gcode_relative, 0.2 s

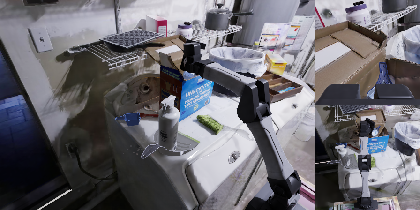R 639 -139 237, 72 -67 -17, -69 -70 -19, 1. Camera 17 535 610, 65 -50 -57, -61 -79 1

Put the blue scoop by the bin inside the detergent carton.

G91 G1 X1.3 Y1.2 Z-9.2 A0.7 B0.8 C-0.1 S0.0
